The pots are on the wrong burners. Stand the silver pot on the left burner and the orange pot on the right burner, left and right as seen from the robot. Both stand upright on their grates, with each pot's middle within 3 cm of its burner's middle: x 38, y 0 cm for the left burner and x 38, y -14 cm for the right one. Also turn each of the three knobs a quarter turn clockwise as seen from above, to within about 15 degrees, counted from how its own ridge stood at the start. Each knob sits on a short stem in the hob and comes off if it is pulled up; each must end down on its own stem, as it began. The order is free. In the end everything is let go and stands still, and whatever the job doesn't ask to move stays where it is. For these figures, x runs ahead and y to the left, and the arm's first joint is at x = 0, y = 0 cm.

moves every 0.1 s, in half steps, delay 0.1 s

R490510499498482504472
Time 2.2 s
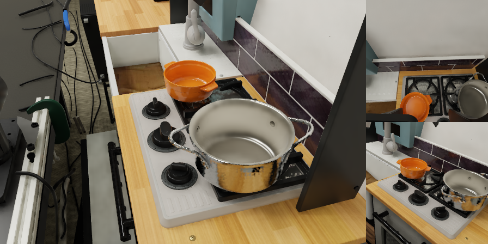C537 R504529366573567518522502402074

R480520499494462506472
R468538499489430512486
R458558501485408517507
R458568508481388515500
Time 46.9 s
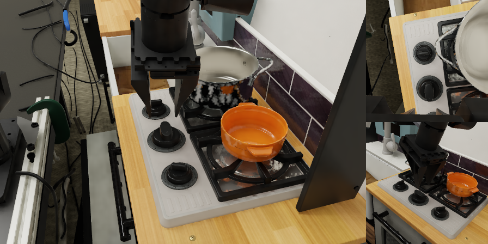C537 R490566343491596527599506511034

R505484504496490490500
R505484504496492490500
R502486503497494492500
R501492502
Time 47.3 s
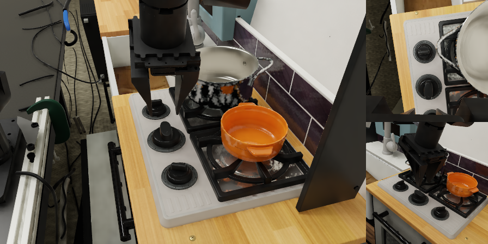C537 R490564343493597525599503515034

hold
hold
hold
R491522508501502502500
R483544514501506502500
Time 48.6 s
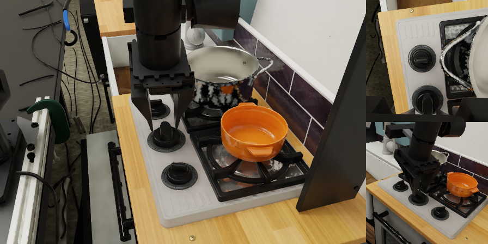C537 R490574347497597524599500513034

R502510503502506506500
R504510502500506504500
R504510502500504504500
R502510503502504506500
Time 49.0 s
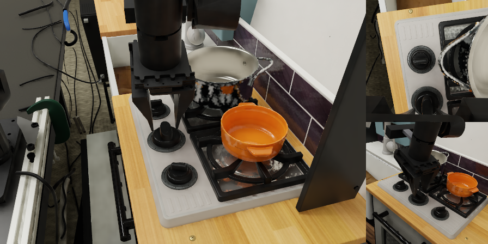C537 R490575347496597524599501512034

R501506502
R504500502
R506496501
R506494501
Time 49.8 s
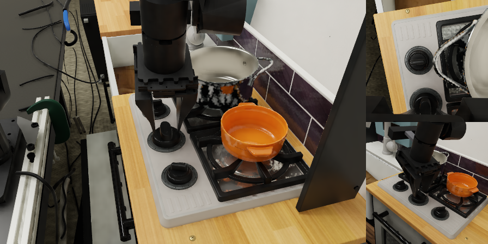C537 R491576347495597525599502511034

R500500500500500500466
R500500500500500500466
R500500500500500500481
R500500500499500498486
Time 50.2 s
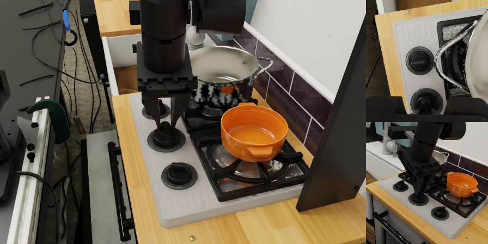C537 R490576347494597525599503511014

R500500500499500498486
R500500500500500500486
R500504500500518500490
R500506500499536498490
R499506498500566500490
R497508499500586500490
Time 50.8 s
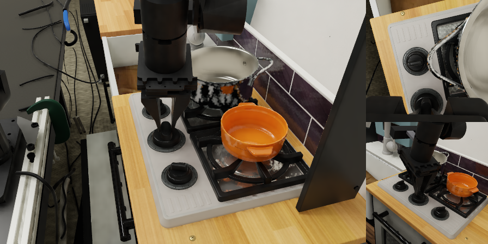C537 R490576348498597525600504496014

R497508499499602498490
R496508500500610500490
R494508499500616500490
R494508499500618500490
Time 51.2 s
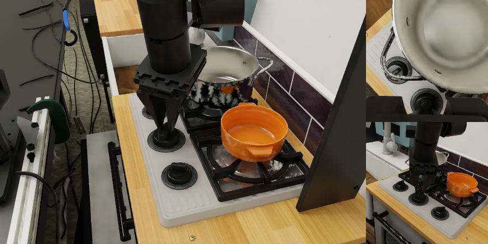C537 R491576348511597522584503446014

R494508499498616501490
R494506499498614501490
R494506499498606501490
R494504499497598499490
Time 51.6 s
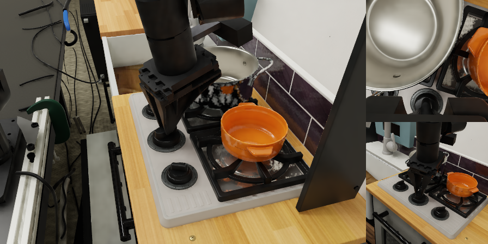C537 R493576348520597512542503409014

R494504499497578499490
R494502499496562498490
R493502500496538498490
R493502500496522498490
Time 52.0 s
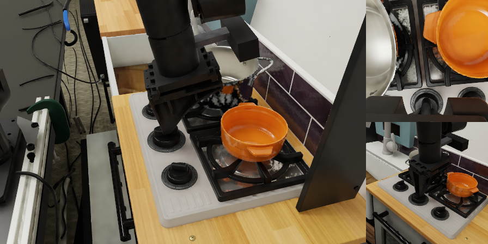C537 R494576348522597504510502400014

R494502502496510498520
R494502502496504498520
R494502502498502497518
R492502498
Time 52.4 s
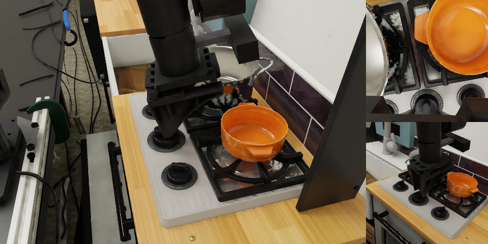C537 R495576348524597503506502400034

R489502498
R492500498
R496500498
hold
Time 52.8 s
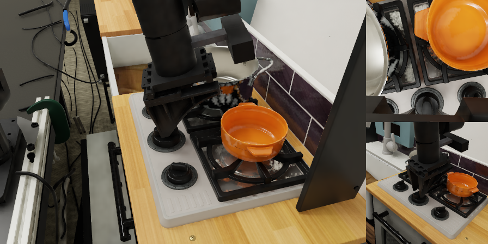C537 R493576348524597502505501400033

hold
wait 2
R504476500
R510454501
R522432472499506503500
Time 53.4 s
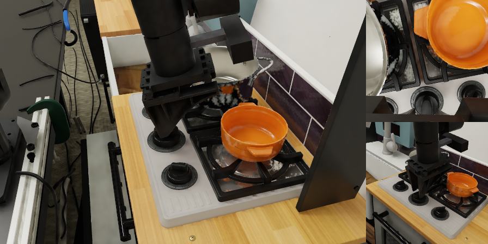C537 R491575348520598502505501400033

R544416443500514500500
R545440414499522503489
R535476399501524509489
R513500416501520513500
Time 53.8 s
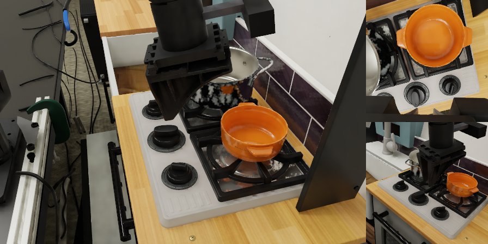C537 R497564338520598499493500400020

R504502436502514511500
R505498463500506504500
R510496479
R511498488
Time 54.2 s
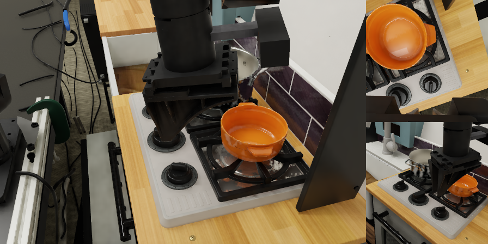C537 R496564331516599498487500401023

R511498488
R512498490
R508498490
R504500495
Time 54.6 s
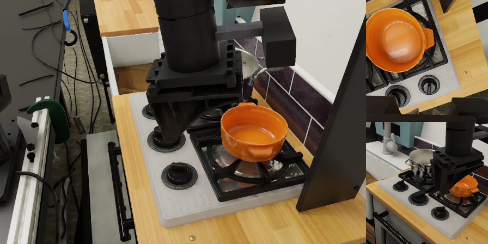C537 R497564330516599498487500401023

hold
hold
hold
hold
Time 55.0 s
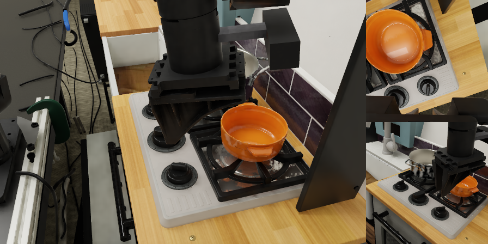C537 R498564329516599498487500401023

hold
R496522500501502502500
R491544501501506502500
R493556500501506502500
R484564501502508506500
R489552502502508506500
R491546501502508506500
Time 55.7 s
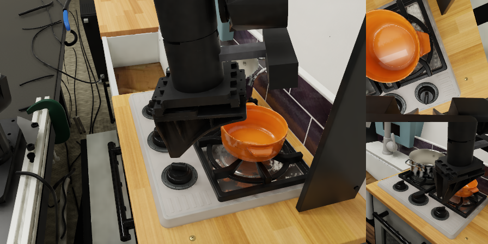C537 R499571328518598497486500401023

R498536501502508506500
R502532499500506504500
R498524501502506503500
R498516501
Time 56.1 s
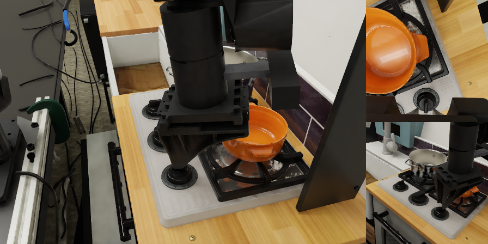C537 R500575328516599498485500401023

R497512502
R495512503
R495512503
R495512503
R492512503
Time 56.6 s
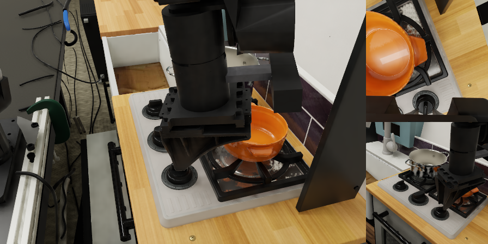C537 R501575328517599498483500401023

R490510504
R494506502
R496502500
hold
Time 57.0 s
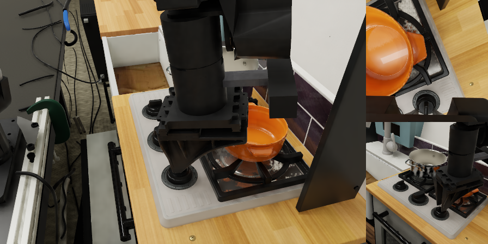C537 R500576328516599498482501402023

hold
R500500500498500501477
R500500500498500501477
R500500500500500500492
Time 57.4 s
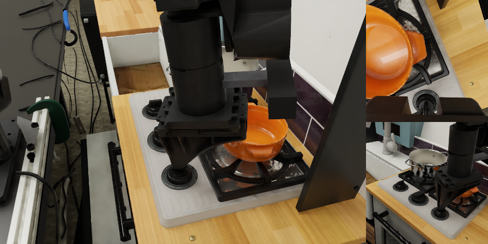C537 R499576328515599498482500402005

R501500502500498500495
R501500502500498500495
R500500500500498500495
R500502500500516500495
R500504500500534500495
R500506500500566500495
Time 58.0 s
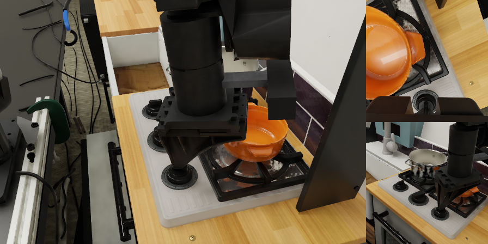C537 R499576328515599497477500403005

R500506500500588500495
R500506500500606500495
R501506502500616500495
R501506502500622500495
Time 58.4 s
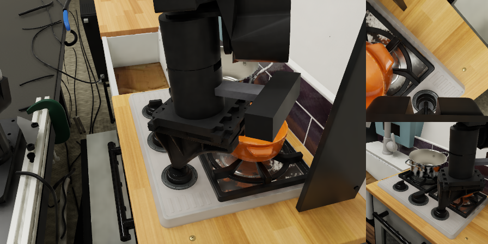C537 R500576327512599490438500422005

R501506502500624500495
R501504502500622500495
R501504502500620500495
R502504499500612500495
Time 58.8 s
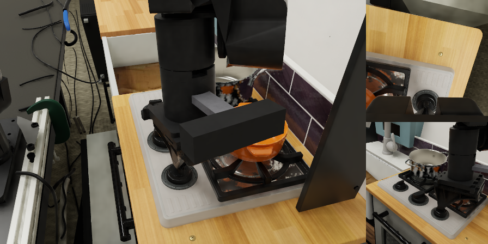C537 R500576326505599484405499470005

R503502501500602500495
R503502501500582500495
R504500500500564500495
R504500500500540500495
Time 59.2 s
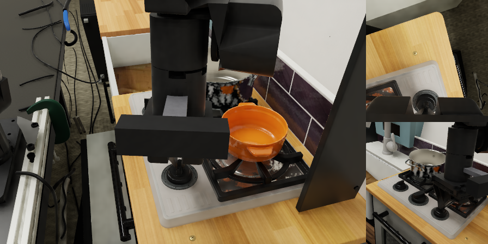C537 R500576325497598483401500512005

R503500501500524500495
R503500501500512500518
R500500500501508502518
R498500501501504502516
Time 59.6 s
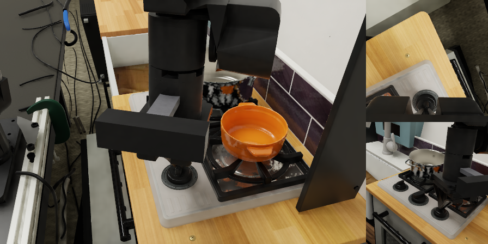C537 R500576325496598483402500521016

hold
hold
R503496501
R503496501
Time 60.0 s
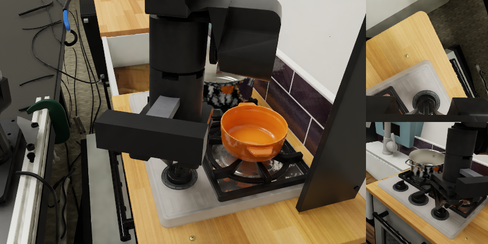C537 R499577325495598483403499523023

R503496501
R504496500
R504496500
R504496500
R504496500
R504496500
R504498500
hold
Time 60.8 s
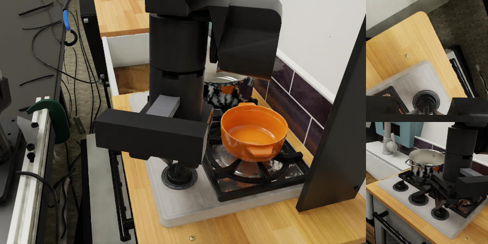C537 R500576325495598483403499523023

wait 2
R504474500
R508446497
R517416504
R521402510
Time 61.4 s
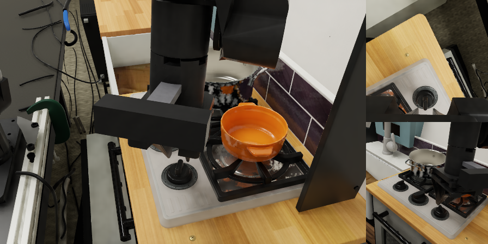C537 R500569325493598484403497523023

R504420521498500494540
R488440526498500494540
R483468525499500498537
R493472514498500494516
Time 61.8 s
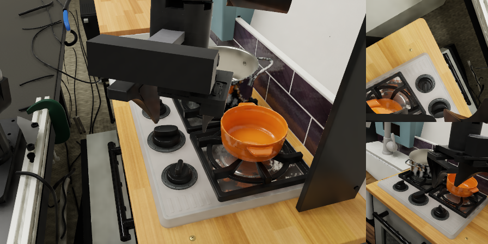C537 R499559327491598484403495523069

R503478508498500489500
R502482506497500492500
R500482507497500492500
R500482507497500492500
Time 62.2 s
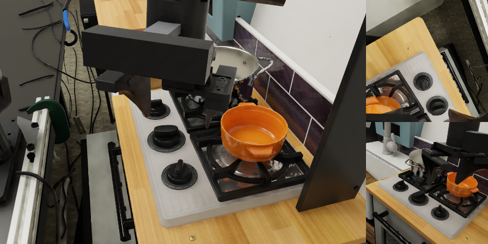C537 R499559327492598484403496523073

R499486506498500494500
R498492504
hold
R498504501
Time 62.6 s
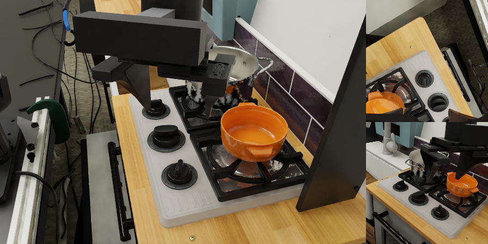C537 R499556328495598483403500523073

hold
hold
R498504501
hold
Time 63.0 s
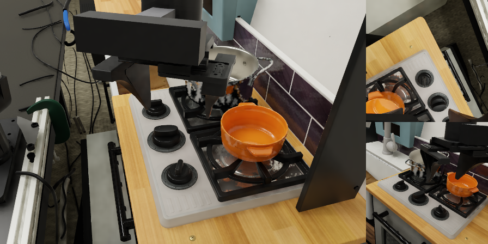C537 R499556328496598483403500523073

hold
hold
hold
hold
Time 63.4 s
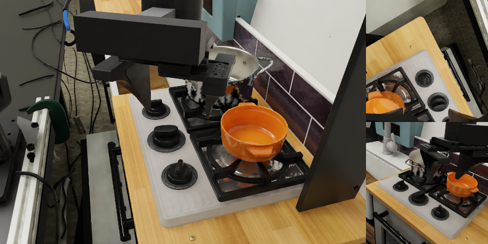C537 R499556328496598483403500523073

hold
hold
hold
hold
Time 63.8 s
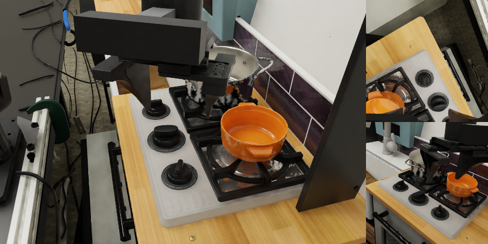C537 R499556328496598483403500523073

hold
hold
hold
hold
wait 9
done
